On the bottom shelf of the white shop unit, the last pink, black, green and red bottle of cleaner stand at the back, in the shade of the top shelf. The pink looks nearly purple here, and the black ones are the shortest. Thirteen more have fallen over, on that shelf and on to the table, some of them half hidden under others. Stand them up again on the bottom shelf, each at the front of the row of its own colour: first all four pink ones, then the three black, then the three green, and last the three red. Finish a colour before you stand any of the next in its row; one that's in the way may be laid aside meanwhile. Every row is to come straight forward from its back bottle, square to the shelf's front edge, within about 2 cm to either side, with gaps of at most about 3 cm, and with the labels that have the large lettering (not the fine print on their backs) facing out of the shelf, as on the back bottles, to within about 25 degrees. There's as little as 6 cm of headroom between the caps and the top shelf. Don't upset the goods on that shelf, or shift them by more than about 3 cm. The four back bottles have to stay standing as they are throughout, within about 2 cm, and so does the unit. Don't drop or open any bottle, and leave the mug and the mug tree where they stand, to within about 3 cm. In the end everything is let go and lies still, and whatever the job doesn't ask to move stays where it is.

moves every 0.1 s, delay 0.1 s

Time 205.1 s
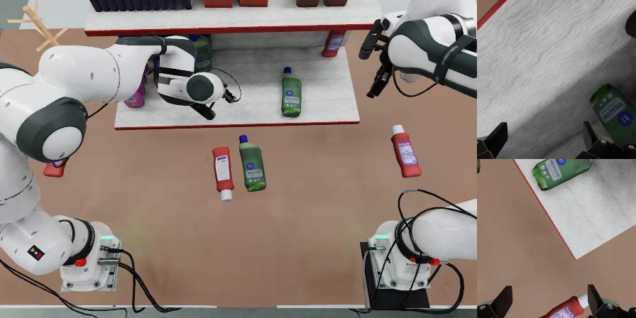C569 R604689380500600500548499588088e637593269 L482734411505582556419470551088e405614313

L507501447481485509500
L509500452481484507500
L510501457480483506500
L511504459480482505500
L513507461479481503500
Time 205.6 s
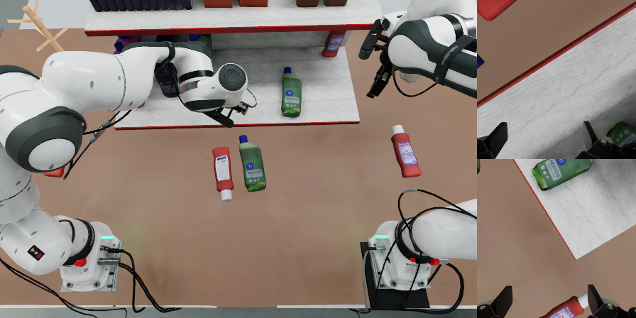C569 R604689380500600500548499588088e637593269 L490732390489594532412476540088e408614311

L516511462478481502500
L516512463478481501500
L517512464478480501500
L517511463478480500500
L518510462478479500500
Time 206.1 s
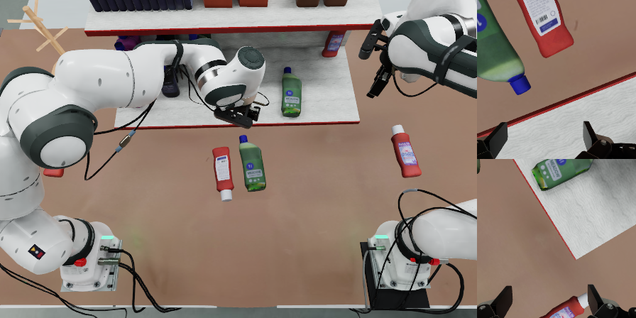C569 R604689380500600500548499588088e637593269 L497733377487599506405486527088e411618314

L518509460478478499500
L518508459478478499500
L518509458477479499500
L518509457477479498500
L516512459478480498500
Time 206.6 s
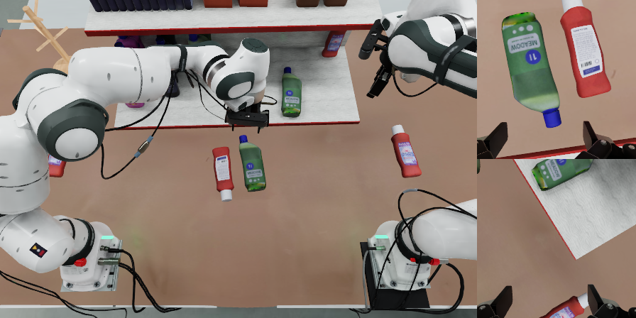C569 R604689380500600500548499588088e637593269 L507736362496597475400497504088e413625320

L512514463481482499500
L508513467484485499500
L504510476489489500500
L502511480493492501500
L498512483495495502500
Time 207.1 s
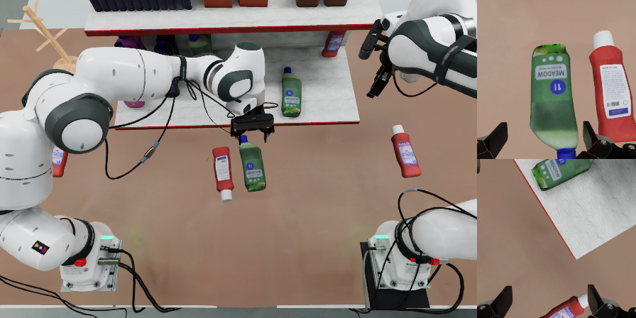C569 R604689380500600500548499588088e637593269 L512739354506591459401501490088e413628324

L497513482496496503500
L496514483497496503500e501500499
L496514483497496503500
L495514484498496503500
L494514484498497503500
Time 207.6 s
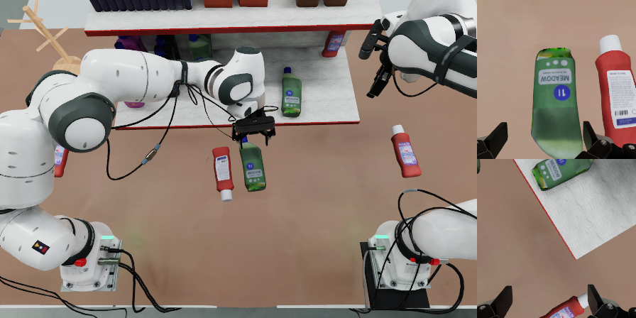C569 R604689380500600500548499588088e637593269 L514742352508590456401502487088e414630325

L493513485498497503500
L493511486499498504500
L493509488499498504500
L493507489499498504500
L493506490499498504500
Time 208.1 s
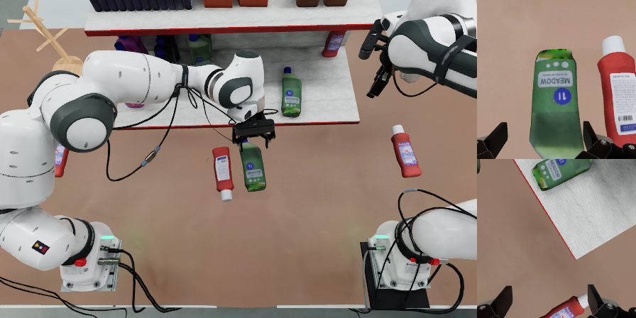C569 R604689380500600500548499588088e637593269 L514744350508589455401502487088e414631325

L493506491499498504500
L493506491499498504500
L493505491500498503500
L494503494
L496501497
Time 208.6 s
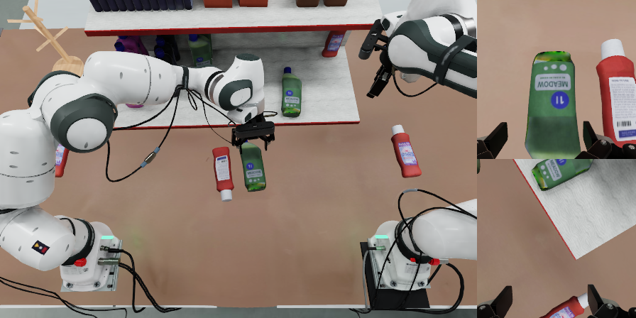C569 R604689380500600500548499588088e637593269 L513746348507589455401500485088e414631325

L497499500
L498497501
L498496502
L498496501
L498497500
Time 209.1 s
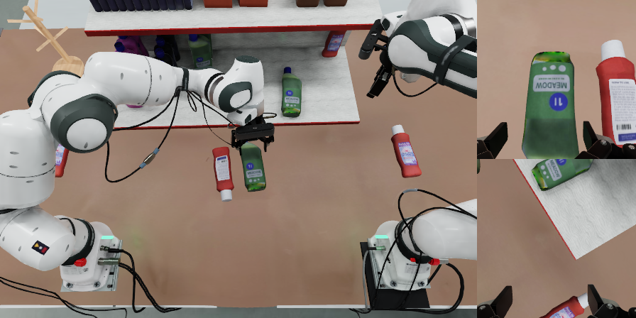C569 R604689380500600500548499588088e637593269 L513746348506589455401499484088e414630325

L498498500
hold
hold
hold
hold
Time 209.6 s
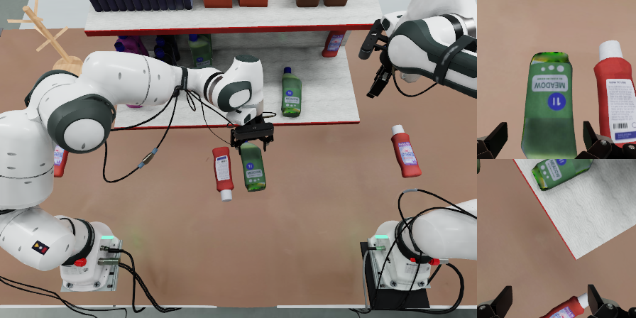C569 R604689380500600500548499588088e637593269 L512746348506589456401499485088e414629324

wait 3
R496503502499502500500 L502505498
R492507504498505500500 L504509496
R484515509498512500500 L504517492
R478522513497517499500 L505524489
R471529517498522498500 L505528487
R468532520498524498500 L505529487
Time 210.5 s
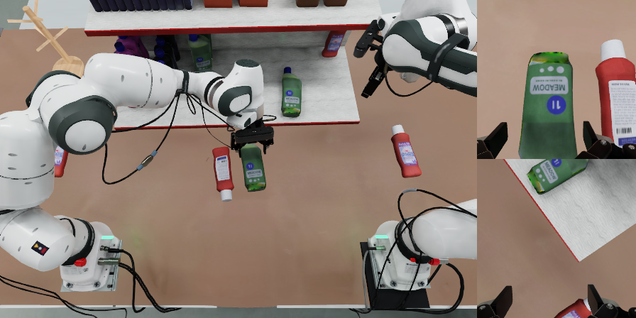C569 R600693383500600498559501581088e635593274 L512750345506590456401499485088e415630324

R466533522500525498500 L505528489
R465532522502525499500 L504526490
R465530521504525499500 L504523492
R465528520505525499500 L504520493
R465526518507524500500 L505517494
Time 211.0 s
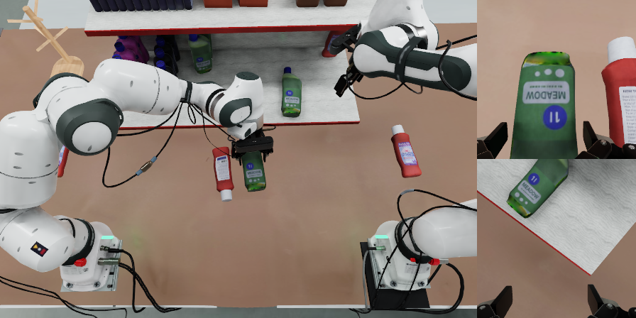C569 R587706390500600500580500560088e630595286 L513757341506590456401499485088e416632324

R465525518509523499500 L505515495
R477517513507516498500 L504512497
R480515512507515498500 L503510498
R482513512507514499500 L503509499
R482512513508514499500 L503509499
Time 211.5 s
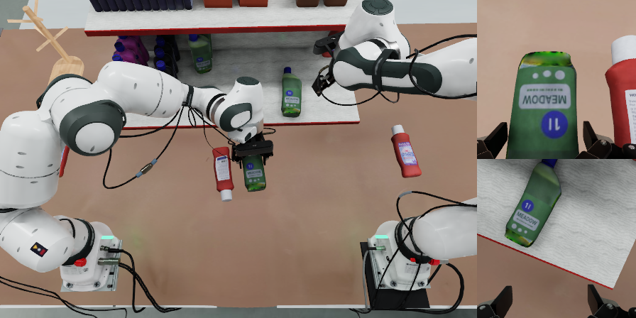C569 R576713395499600507592498540088e627596293 L513760339506590456401499485088e417633325

R487509509507510498500 L503508499
R488509507506508498500 L503508499
R490507506506507499500 L503507499
R490506506506507499500 L503507500
R491506505505506499500 L504507500
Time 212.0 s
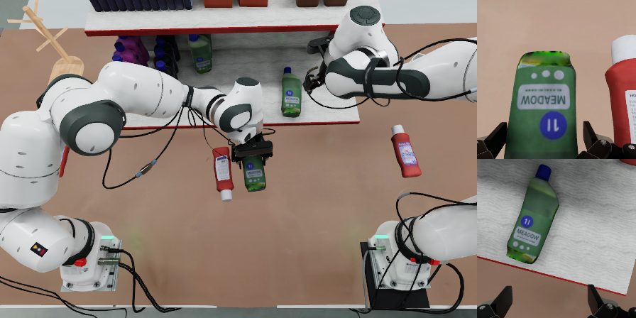C569 R571717397499599513596497529088e625598296 L513760339506590456401499485088e417633325

R492506504505505498500 L504506500
R492506504505505498500 L504505500
R492506504505505499500 L504502501
R492505503504505499500 L504500502
R495504502504503499500 L504498502
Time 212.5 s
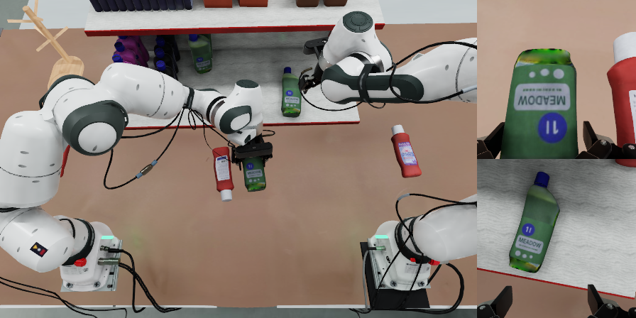C569 R568719399500599516597496524088e624598298 L513762339506589456401499485088e418634325

R498502502503502498500 L503498501
R499501501503501498500 L501498500
R500500501502501498500
R499499501502501498500 L498499498
L497500499
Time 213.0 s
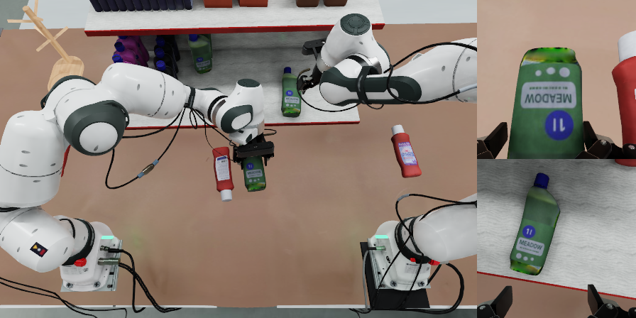C569 R567719399500599517598496522088e623598299 L514762340507590456401500484088e418635325

L497499499
L497499499
L498499499
hold
hold
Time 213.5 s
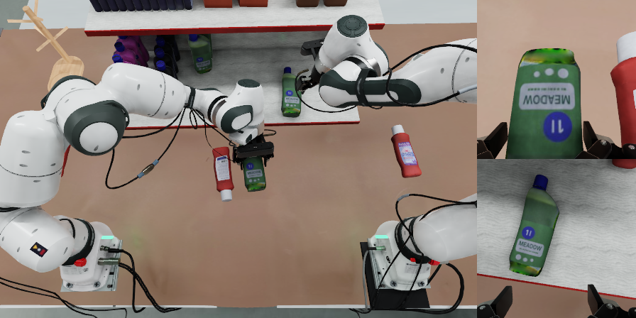C569 R567719399502598518598494521088e623599299 L514762339506589456401499485088e418635326

hold
R490508505504506502500 L499499501499500500460
R479516510508511503500 L499499500500500500460
R471525513511515504500 L500500500500500500460
R466533512511516505500 L500500500500500500460
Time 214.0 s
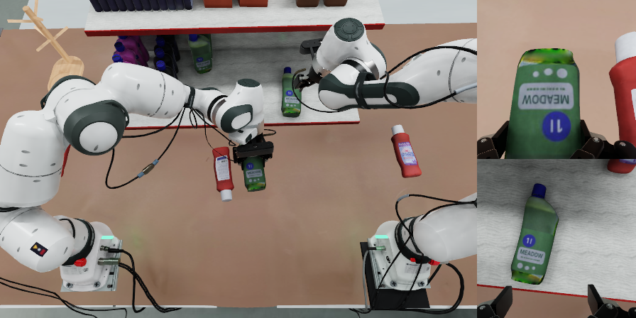C569 R564720402502597524599495514088e622599300 L513762339506589455401499485079e418635326

R471538514511516505500 L500494500500500500460
R477539517512515506500 L500488500500500500460
R487540521508511504500 L500475500
R494541522505507503500 L501462500
R498529518502504501500 L496450507505502502490
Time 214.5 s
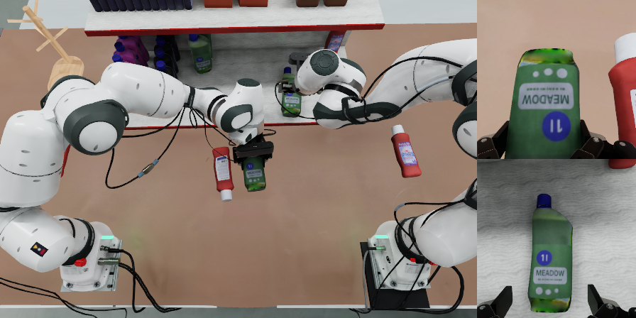C569 R554736406501593538600501495088e615606310 L514761339506589454401499485079e417634325

R500515514 L489442513510504504490
R500504509 L487448513511504505490
R500496505 L481452518513505506490
R502494503 L477459521516505507490
R503496501 L471467527518507508490
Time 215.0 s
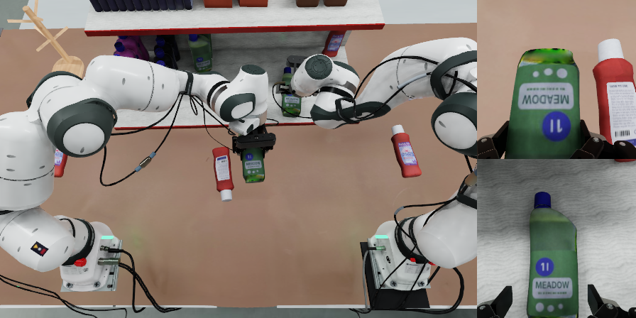C569 R553741409501592538600502493088e611609315 L511746346499593464401495490079e415627321

R504497500 L467470531520507508490
R503497499 L465472533521508508490
R502497499 L464471533522508508490
R502497498 L464472534523509508490
R502497498 L465472534524509507490
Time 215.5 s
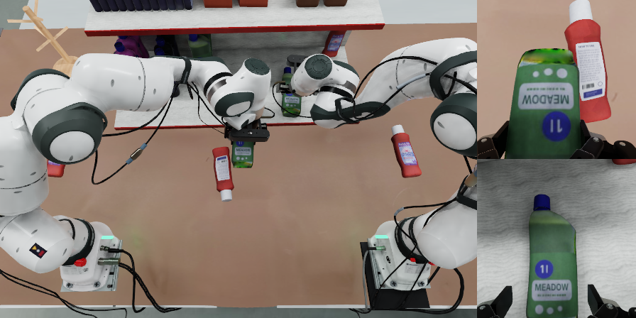C569 R553741410502592539600501493088e611609315 L502742358488598485401487497079e413621317

R502497498 L466473535525510506490
R502498498 L468474535525510505490
R502499498 L468475535525511504490
R502500497 L468475535525511503490
R502500497 L468476535525512502490
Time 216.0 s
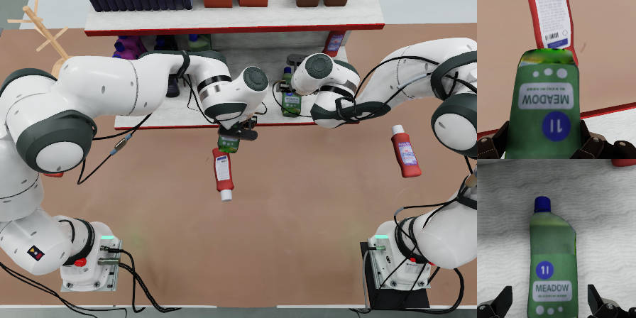C569 R553740410502592539600501493088e611609315 L491738373478596515403477505079e412616311

R502501497 L468475535525512502490
R502500498 L468475535524512500490
L469475534524511499490
L470476533523511498490
L470476532522510497490
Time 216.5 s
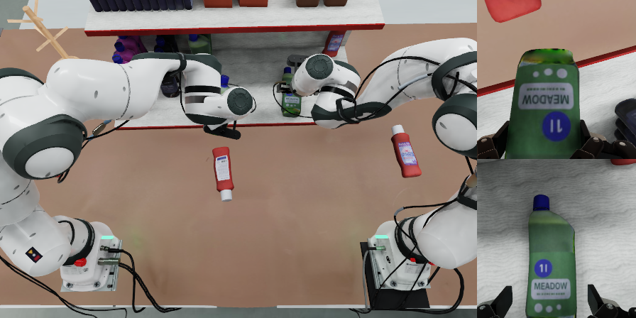C569 R554740409502592539600501493088e611609314 L480735391480584550405471510079e408611307

L472476532521510496490
L473476532520509494490
L474477532519507493490
L475478532519506491490
L477479532518504489490
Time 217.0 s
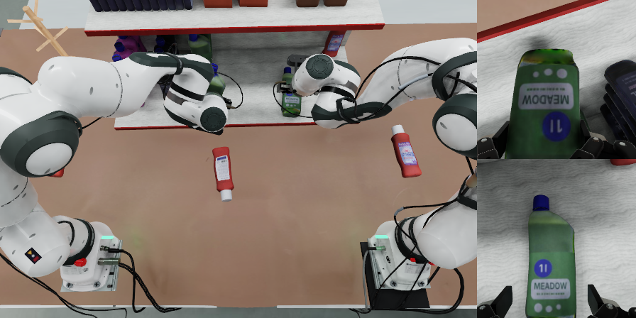C569 R554740409502592539600501493088e611609314 L470733407489568572404473511079e406610308

L479481533516502487490
L482484534514499486490
L485488536513496484490
L491492526509497488490
L495494528508495489490
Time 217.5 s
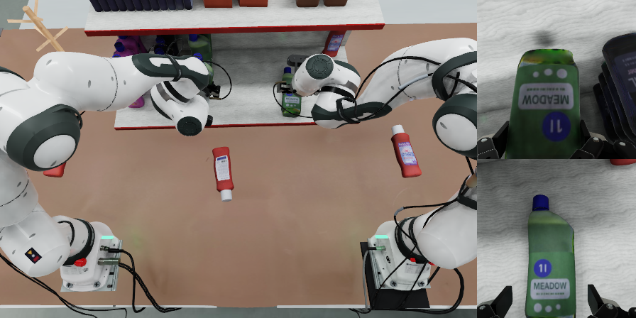C569 R554740409502592539600501493088e611609314 L463731420498554584401488506079e405611310

L497494530507494490490
L499493531507493489490
L500493524505495492490
L500493522504497496490
L500492520503499498490
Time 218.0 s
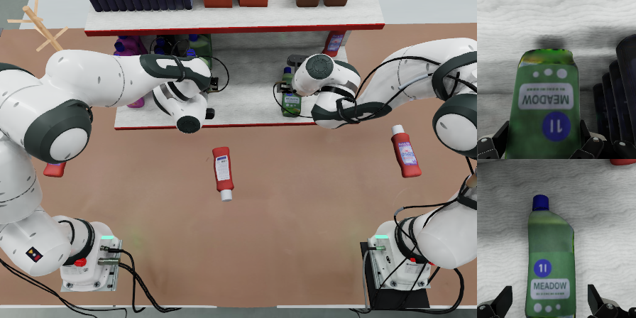C569 R554740409502592539600501493088e611609314 L462732427498549587400499498079e407615314

L500491519e497504507
L499491517e496503506
L499491516
L499491514
L501491514
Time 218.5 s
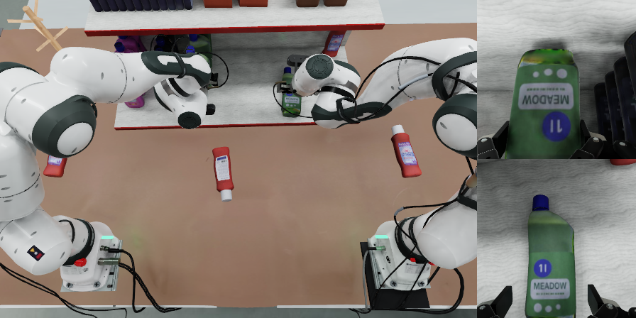C569 R554740409502592539600501493088e611609314 L461733432497548588400501496079e407617317

L503492512
L503492509
L503491507
L502491505
L502490503
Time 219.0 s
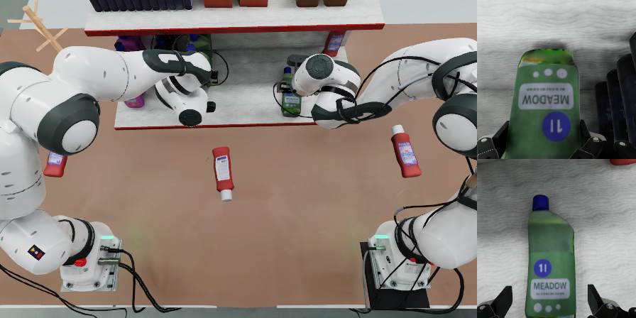C569 R554740409502592539600501493088e611609314 L461734435497548588400501496079e407619319

L502489503
L501489503
L501490502
L500492501
L499494499
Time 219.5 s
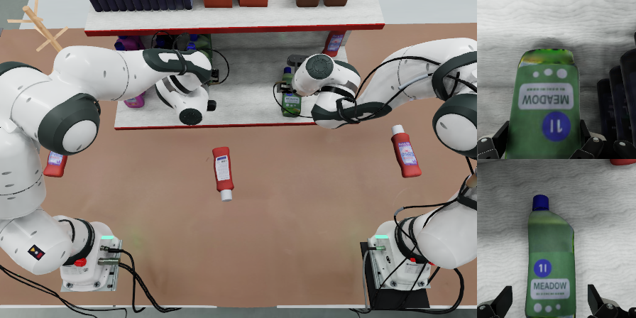C569 R554740409502592539600501493088e611609314 L462733436498547588400501497078e407619319

L498495498
L497496498
L497496498
L497498497
L498499497
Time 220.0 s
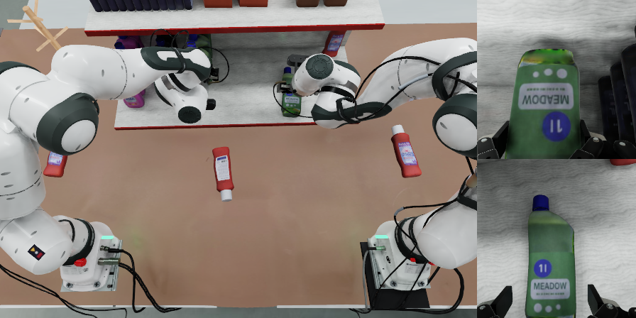C569 R554740409502592539600501493088e611609314 L462731437498547588400501498078e407619319

L498501496
L498501496
L499501497
L499500498
hold
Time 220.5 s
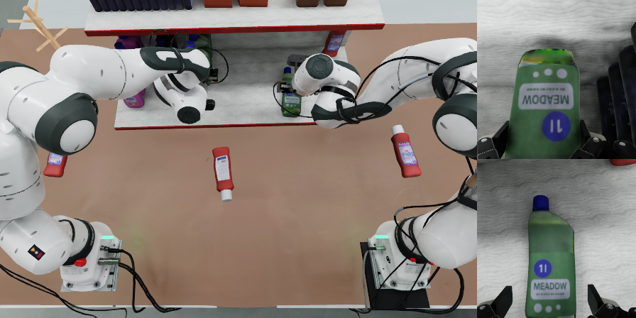C569 R554740410502592539600501493088e611609314 L462731436498547588400500498078e407618318

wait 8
R498505502 L501502508500497500490
R496510504 L503504515500494500490
R494518508 L505506519500492500490
R492526512 L508509523500491501490
R492532515 L509513524500491501490
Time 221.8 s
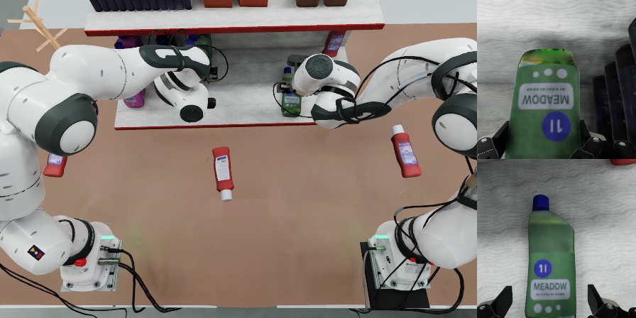C569 R554741410502592539600501493088e611610315 L461730437494547588400501492078e407619318

R493535517 L508517525500492501490
R493534517 L506520522499494501490
R493531516 L504521520499497501490
R493522513 L503518516
R493519511 L502516515
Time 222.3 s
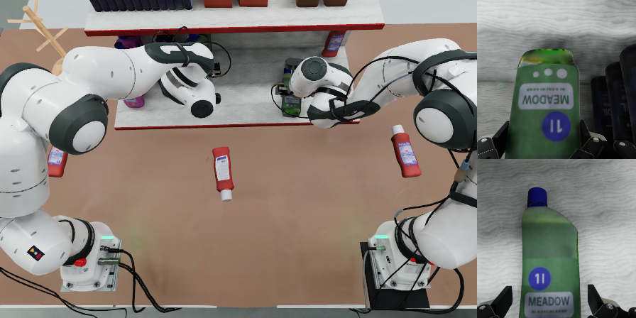C569 R554751414503593537600500492088e607615321 L461733442487547587401501485078e410623321

R493516510503499501500 L501514513
R493514509503499500500 L502513513
R494514508 L503513512
R494515508 L505513512
R495513507 L505513512
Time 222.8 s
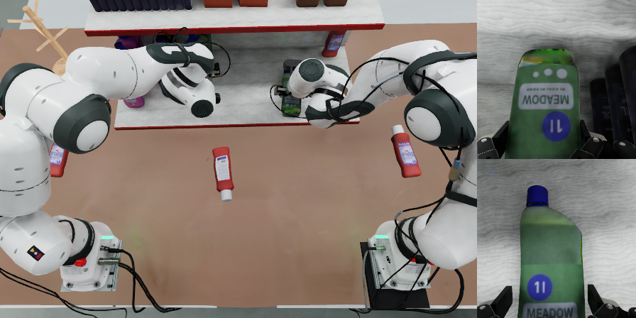C569 R553753415503593537600499493088e606618323 L460734443486547587401500485078e410624322

R498512506 L504513509
R501511506 L503512506
R502510505503500501500 L502512505
R500509504 L502511505
R498508503 L502511505
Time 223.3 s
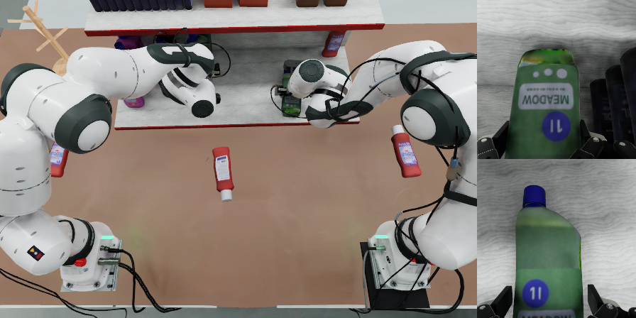C569 R555755417504593538600499493088e605619324 L461734443486547587401500485078e411624322

R496507501 L502511505
R496507501 L502511505
R497507501 L502510505
R498505501 L503507506
R499503502 L503504506
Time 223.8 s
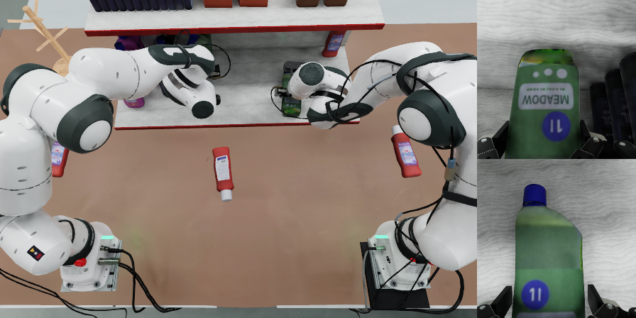C569 R554757417503592539600500493088e604620324 L460736443486548587401499485078e411625323

R499500502 L503501505
R500498502 L502501502
R500498501
L500501498
L500501498
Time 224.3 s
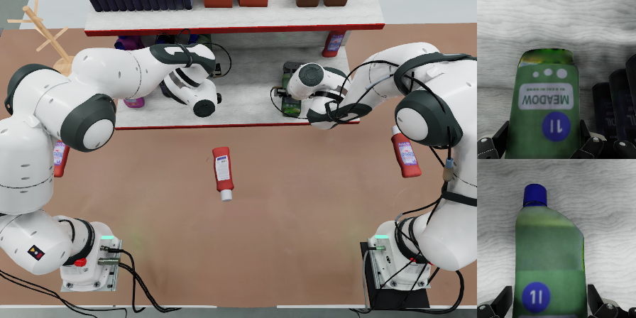C569 R554757417503592540600500493088e603621324 L461737445486547587401500484079e411627324

L500501498
L500501498
L500501498
L500501498
L500501498
L500501498
L500500498500500500514
L500500498500500500510
L500500498500500500510
L500500498500500500506
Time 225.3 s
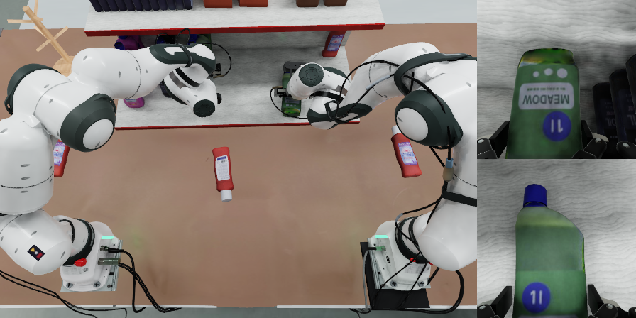C569 R554757417503592540600500493088e603621324 L461737445486547587401500484085e411627324

L498500499
L496500499
L496500499
L496500499
L497500499
L497500499
L498501499
L498501498
L498500498
L498500499
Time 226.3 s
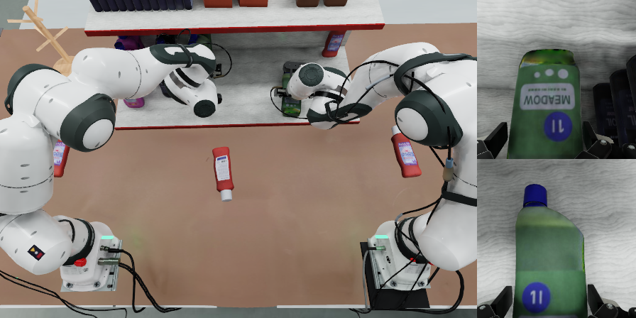C569 R554757417503592540600500493088e603621324 L461737444486547587401500484088e411627324

hold
hold
hold
hold
hold
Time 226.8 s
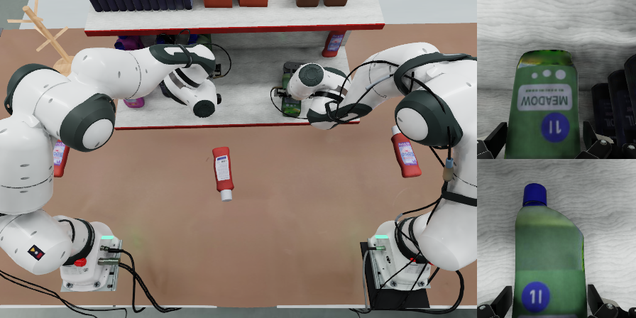C569 R554757417503592540600500493088e603621324 L461737444486547587401500484088e411627324

hold
hold
R500499500500500500460
R500500500500500500460 L501500499
R500500500500500500460 L501501496
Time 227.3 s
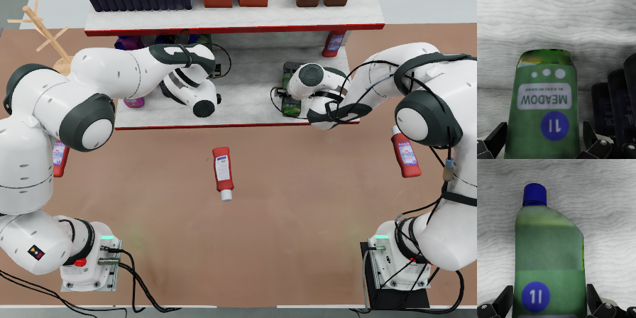C569 R554757417503592540600500493083e603621324 L461737444486547587401500484088e411626324

R500500500500500500460 L501501492499500499500
R500494500500500500460 L501501488
R500489500500500500460 L501501485498500499500
R500476500 L502495478
R500463500 L502489473
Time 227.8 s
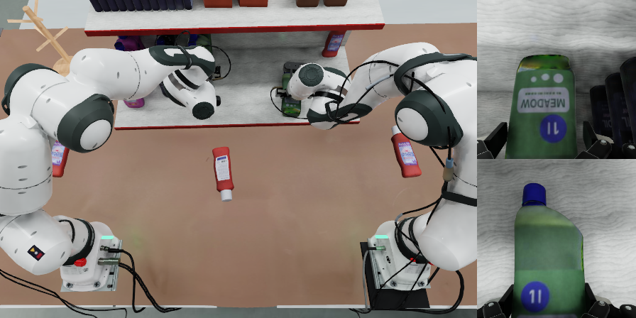C569 R554757417504592540600499493078e604619323 L461737441486548586401499485088e411624322

R498444499504497498490 L505479468502503501500
R497430498509494495490 L507471465505506503500
R494424492514492492490 L509455464508510507500
R490424485517490489490 L510444465510513510500
R488436482517492491490 L509440470508513509500
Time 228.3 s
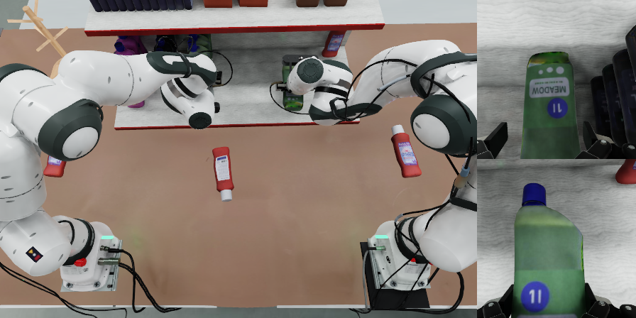C569 R553741417507588548600493498078e606613317 L464729432491544589400496492088e409617315

R487449482515493493490 L506441475505511508500
R488459486513494494490 L504444480503510508500
R494471493509496496490 L501461487502507506500
R492472496510496497490 L505465487499507505500
R490470496512495497490 L509466486497507504500
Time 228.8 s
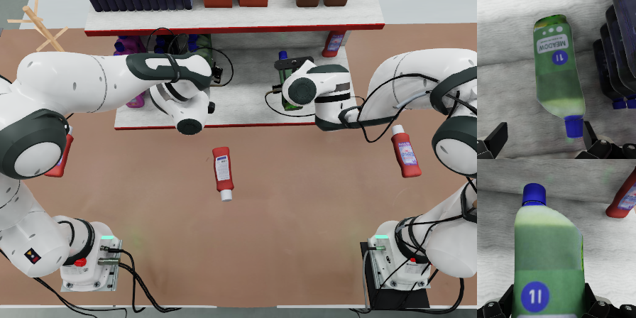C569 R549727409511577563598482505078e607605304 L466708424500537593401489504088e401606303

R487466494514494496490 L513461486495507504500
R488470495511496497490 L510468489496505503500
R485468493512496497490 L510465488494504501500
R482466494515495497490 L511465486493504500500
R481466494516494497490 L513466486491504500500
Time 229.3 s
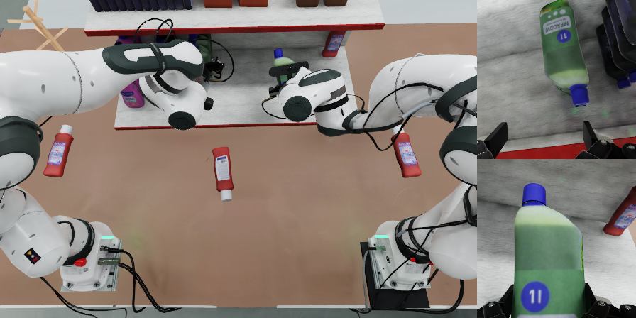C569 R545722407511568573597477508078e607604300 L470697420506539592401487511088e396601297

R476464494519494497490 L516462486491503499500
R471463494522494497490 L518460486490503498500
R467463499525494497490 L522460485489503497500
R464465502527494497490 L527460485488503496500
R464469507527495498490 L532461485488503494500
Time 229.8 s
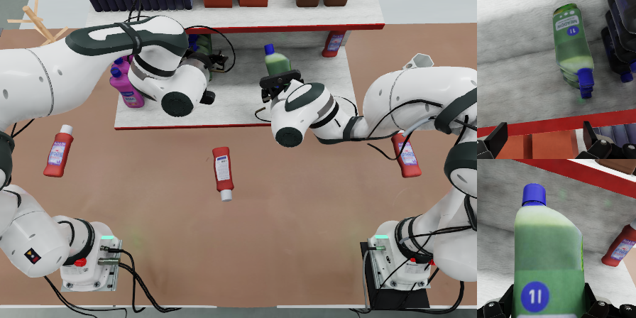C569 R537712405507547588595470508078e604604296 L474684414509550586401492515088e390598291

R465475512527496498490 L537462485488503493500
R466480517527498499490 L541466485487503492500
R465482520528499499490 L545470485486503492500
R464482521528500500490e456532513 L548475484486502491500
R464481519528501500490e455536514 L551479484486502490500
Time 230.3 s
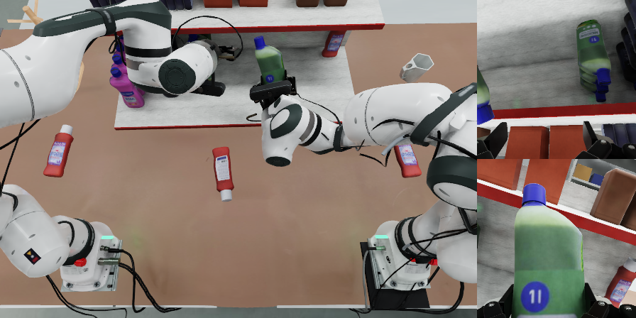C569 R528702407504511599594467499078e595608295 L486671405516564575401505516088e387596287

R466481515528503501490 L552486485485501489500
R470481513527504502490 L553492486485500489500
R477487511520503501490 L542497494489500493500
R482493509512502500490 L541505499489500494500
R487496508506501499490 L541510501489500494500
